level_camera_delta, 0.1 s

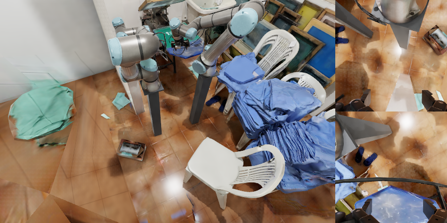R 119 878 1232, 23 91 35, -97 19 16, 88. L -279 879 1120, 16 98 6, -78 17 -60, 88. Camera 999, 0 83 56, 100 0 0

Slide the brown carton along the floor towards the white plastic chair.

R496515488501502499500 L492513494499499498500
